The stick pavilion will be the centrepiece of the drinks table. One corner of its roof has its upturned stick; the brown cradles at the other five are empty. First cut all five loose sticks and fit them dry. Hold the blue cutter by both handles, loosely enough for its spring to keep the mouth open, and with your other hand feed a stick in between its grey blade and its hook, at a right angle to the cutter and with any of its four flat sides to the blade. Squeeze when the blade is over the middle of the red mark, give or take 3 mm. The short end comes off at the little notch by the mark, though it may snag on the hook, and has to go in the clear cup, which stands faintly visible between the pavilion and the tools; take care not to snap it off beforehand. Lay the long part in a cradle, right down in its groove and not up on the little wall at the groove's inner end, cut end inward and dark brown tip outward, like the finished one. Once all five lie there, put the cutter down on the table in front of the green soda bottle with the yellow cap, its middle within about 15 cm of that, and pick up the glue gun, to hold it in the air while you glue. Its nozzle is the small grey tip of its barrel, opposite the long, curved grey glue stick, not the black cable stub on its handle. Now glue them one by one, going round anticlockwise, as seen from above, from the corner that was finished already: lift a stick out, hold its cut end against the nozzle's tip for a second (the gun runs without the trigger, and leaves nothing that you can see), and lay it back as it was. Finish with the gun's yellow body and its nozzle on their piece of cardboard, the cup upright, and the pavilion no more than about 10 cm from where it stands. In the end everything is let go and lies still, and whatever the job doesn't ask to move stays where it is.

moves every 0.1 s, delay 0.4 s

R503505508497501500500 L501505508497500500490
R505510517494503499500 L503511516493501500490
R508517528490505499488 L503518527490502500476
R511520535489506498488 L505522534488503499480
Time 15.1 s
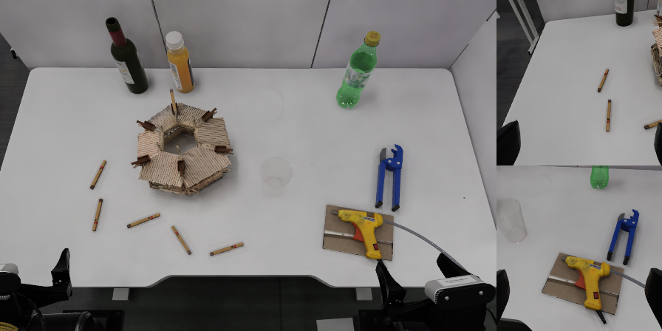C565 R569654281484549586599506516099 L412653283482552584598517510099

R512519534490507498494 L504521534489503499491
R512519535490507498491 L502521535490504498478
R511520537489507498491 L501522536489505497478
R512521538489506498500 L500522536489505497490
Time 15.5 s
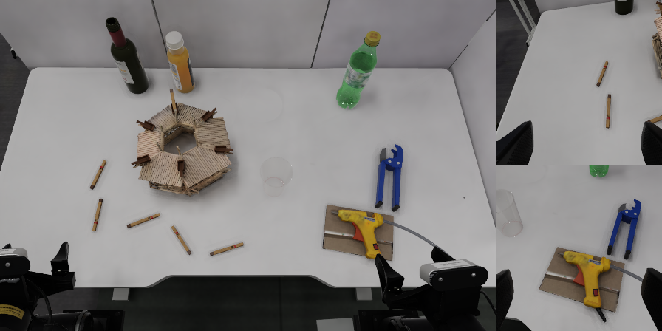C565 R570658286485556581599507513091 L412657288482558579598519508075

R513522537489506498500 L498524536489505497491
R513523537490506498500 L496524536490505497491
R511522536490506498500 L495522536491505497495
R512520537492506498500 L494522536492504497500
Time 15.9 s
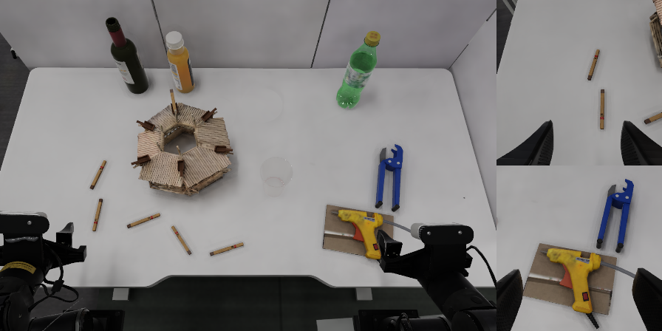C565 R573666297492568573600507505080 L413665299487570571598519500049

R513521538493506498500 L493524535492504497500
R512521537493505498500 L492525534493504497500
R513523537493506499500 L492525534493504497500
R514523537493506499500 L491526534493504497500
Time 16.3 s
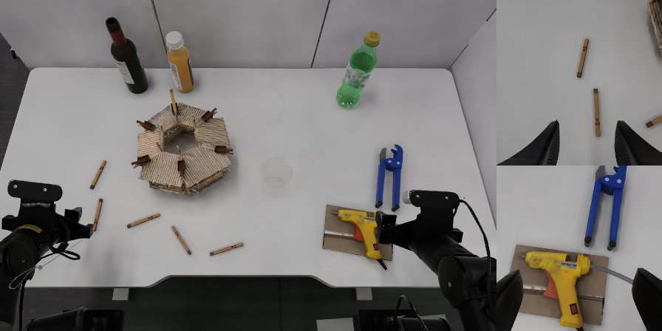C565 R577675308498579562600505497080 L412674310493580560598515491040

R514524536493505499500 L491527533493504497500
R513523534493505499500 L491526531494504497500
R512521530494505499500 L492524527494504497500
R510518526495504499500 L493521522495504497500
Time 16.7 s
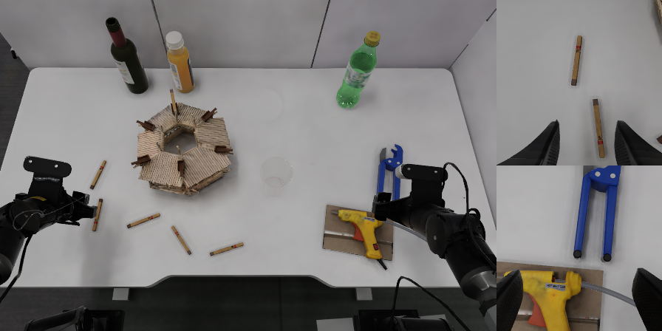C565 R580684318502586551600503491080 L410684320499586550598510483040

R509515522496503499500 L494517518496503497500
R507511517497502499500 L496513513497502497500
R507509514498502499500 L498511509498501497500
R506508511 L499510507498501497500
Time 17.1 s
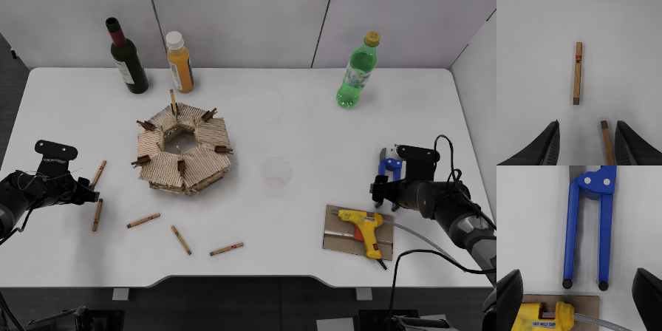C565 R583692328505590543599502486080 L408692329505590543597506477040

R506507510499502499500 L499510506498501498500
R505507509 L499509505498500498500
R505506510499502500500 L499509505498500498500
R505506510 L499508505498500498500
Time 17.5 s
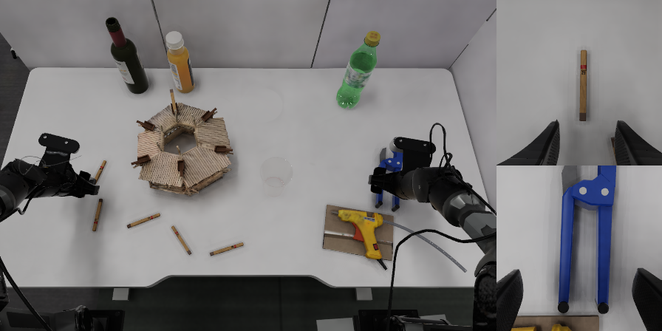C565 R585696332506592538599501483080 L407696334508591540596504473040

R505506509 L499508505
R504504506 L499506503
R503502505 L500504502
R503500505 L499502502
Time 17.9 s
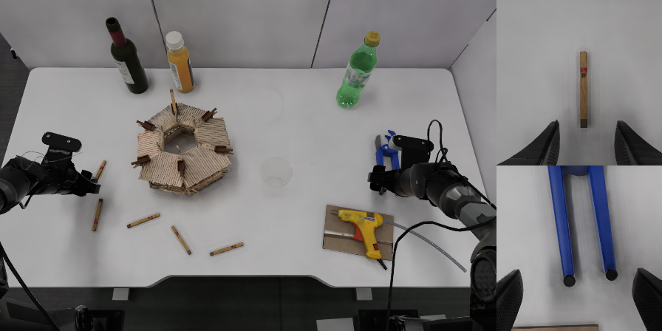C565 R586699334507593536598500482080 L406699335509592538596502472040

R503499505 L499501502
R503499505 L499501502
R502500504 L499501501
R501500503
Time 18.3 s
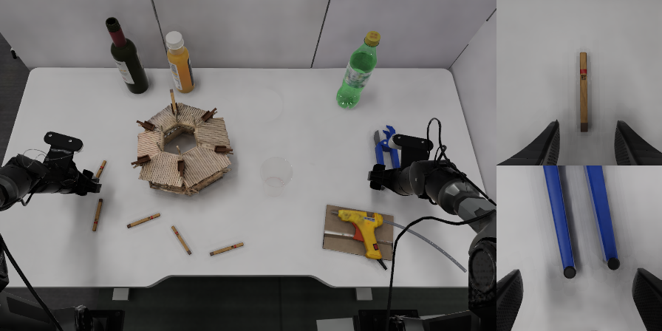C565 R586700335507593535598500481080 L407701336510592537596501471040

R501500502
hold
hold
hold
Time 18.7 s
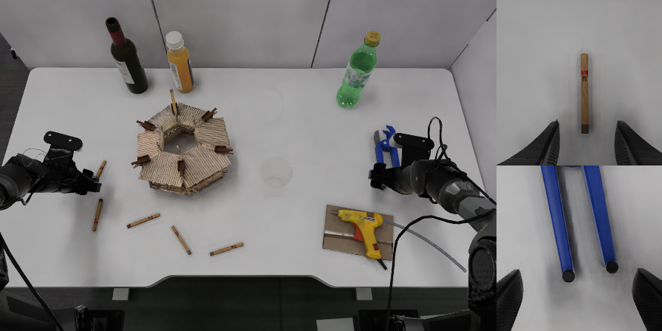C565 R587700336507593536598500481080 L406701336510592537596501472040

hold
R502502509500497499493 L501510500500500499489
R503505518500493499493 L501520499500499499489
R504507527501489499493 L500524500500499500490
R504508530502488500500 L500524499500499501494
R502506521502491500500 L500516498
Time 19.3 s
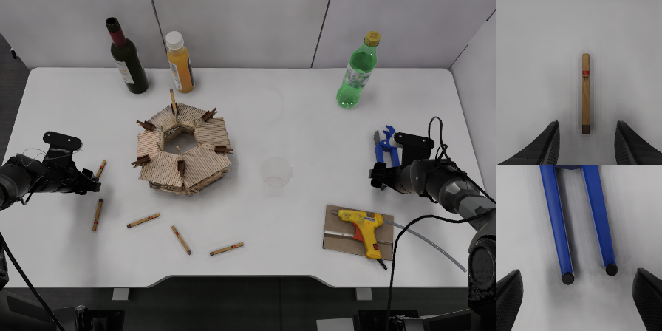C565 R587700337507593536598500481078 L406701337510592537596500472038

R502505519502492500500 L501512499
R502505518501493500500 L502510500
R502503514501494500500 L502509500
R500505511501496501500 L502505499
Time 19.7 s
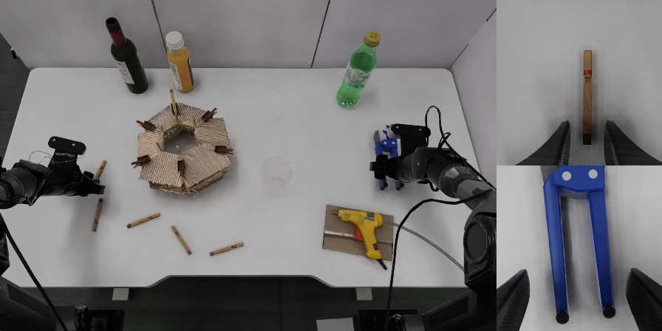C565 R589703345504593538600499492070 L406708337511592538596500473025

R500508508 L503503498
R499507506 L503502498
R499506505 L503502498
R499506504 L503502498
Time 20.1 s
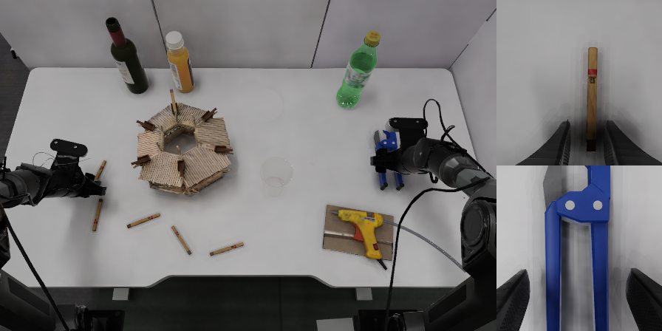C565 R590705350501592539600499499070 L405710338510592538597500474025

R499507504 L503502498
R499506503 L502501498
R499505504 L501501498
R499506504
